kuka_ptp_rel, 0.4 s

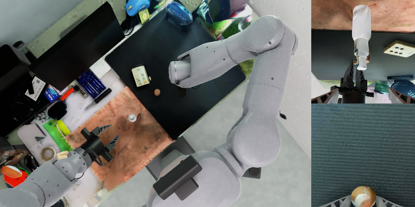R joints -4 -36 -46 -111 -97 -44 13, 274 -227 14, 1 0 -100, -82 58 -1, 19. L joints 148 59 -86 -121 111 40 4, 269 86 166, 7 -78 -62, 100 9 -1, 40. Camera 169 -20 1366, 7 -6 -100, -62 -79 0

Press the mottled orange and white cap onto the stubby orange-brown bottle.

R: PTP_REL {A1 2.05, A2 -0.17, A3 -1.72, A4 -0.97, A5 1.29, A6 0.47, A7 0.42}
R: GRIP(18.6)
L: GRIP(41.6)
